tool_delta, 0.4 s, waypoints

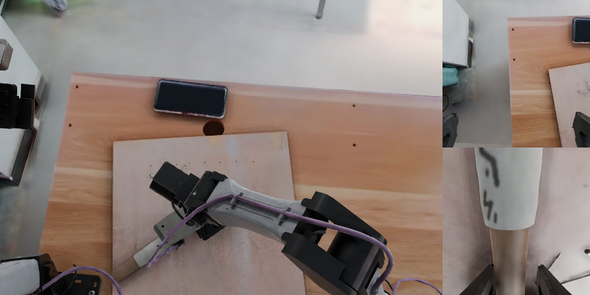R -41 1030 224, -8 99 12, -58 -14 81, 31. L -352 750 350, 6 89 44, 99 -1 -10, 90. Camera 1064, 0 94 34, 100 0 0

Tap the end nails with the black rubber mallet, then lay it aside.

R496491499504498502469
